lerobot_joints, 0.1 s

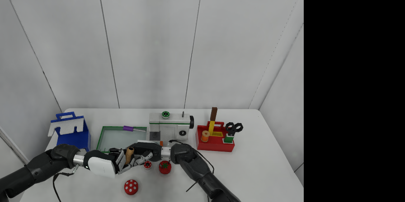R joints -40 -10 35 26 31 13 45, 387 109 165, -67 61 41, 64 76 -8, 25, tips -59 129 173, -54 177 166, -41 122 106, -59 127 97, -85 124 93. L joints -46 56 -65 2 103 9 64, 403 100 194, 73 -64 -25, -65 -76 6, 26, tips -6 129 185, -6 175 180, 5 124 115, 24 130 113, 45 130 116. Camera 9 5 828, 74 1 -67, 0 -100 -1
{"right_j1.pos": -39.9, "right_j2.pos": -10.3, "right_j3.pos": 35.5, "right_j4.pos": 25.9, "right_j5.pos": 31.2, "right_j6.pos": 13.3, "right_j7.pos": 45.0, "right_grip.pos": 26, "right_thumb_x.pos": -58.9, "right_thumb_y.pos": 129.1, "right_thumb_z.pos": 172.9, "right_index_x.pos": -53.5, "right_index_y.pos": 177.4, "right_index_z.pos": 166.1, "right_middle_x.pos": -40.7, "right_middle_y.pos": 121.9, "right_middle_z.pos": 105.7, "right_ring_x.pos": -58.5, "right_ring_y.pos": 127.2, "right_ring_z.pos": 97.3, "right_little_x.pos": -85.2, "right_little_y.pos": 123.8, "right_little_z.pos": 92.7, "left_j1.pos": -46.0, "left_j2.pos": 56.4, "left_j3.pos": -65.2, "left_j4.pos": 2.4, "left_j5.pos": 103.5, "left_j6.pos": 8.6, "left_j7.pos": 63.7, "left_grip.pos": 28, "left_thumb_x.pos": -5.6, "left_thumb_y.pos": 129.1, "left_thumb_z.pos": 184.9, "left_index_x.pos": -5.7, "left_index_y.pos": 175.5, "left_index_z.pos": 179.9, "left_middle_x.pos": 4.7, "left_middle_y.pos": 123.7, "left_middle_z.pos": 114.7, "left_ring_x.pos": 23.5, "left_ring_y.pos": 129.7, "left_ring_z.pos": 112.8, "left_little_x.pos": 44.6, "left_little_y.pos": 130.1, "left_little_z.pos": 116.3}

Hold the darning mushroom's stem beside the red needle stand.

{"right_j1.pos": -39.7, "right_j2.pos": -10.2, "right_j3.pos": 35.5, "right_j4.pos": 26.1, "right_j5.pos": 31.4, "right_j6.pos": 13.4, "right_j7.pos": 45.0, "right_grip.pos": 0, "right_thumb_x.pos": -59.0, "right_thumb_y.pos": 129.0, "right_thumb_z.pos": 172.9, "right_index_x.pos": -53.5, "right_index_y.pos": 177.4, "right_index_z.pos": 166.1, "right_middle_x.pos": -40.7, "right_middle_y.pos": 121.9, "right_middle_z.pos": 105.7, "right_ring_x.pos": -58.5, "right_ring_y.pos": 127.3, "right_ring_z.pos": 97.2, "right_little_x.pos": -85.2, "right_little_y.pos": 123.8, "right_little_z.pos": 92.6, "left_j1.pos": -46.0, "left_j2.pos": 56.4, "left_j3.pos": -65.2, "left_j4.pos": 2.1, "left_j5.pos": 103.5, "left_j6.pos": 8.5, "left_j7.pos": 63.7, "left_grip.pos": 0, "left_thumb_x.pos": -5.6, "left_thumb_y.pos": 128.6, "left_thumb_z.pos": 185.0, "left_index_x.pos": -5.7, "left_index_y.pos": 175.3, "left_index_z.pos": 179.9, "left_middle_x.pos": 4.7, "left_middle_y.pos": 123.7, "left_middle_z.pos": 114.7, "left_ring_x.pos": 23.5, "left_ring_y.pos": 129.7, "left_ring_z.pos": 112.8, "left_little_x.pos": 44.6, "left_little_y.pos": 130.1, "left_little_z.pos": 116.3}
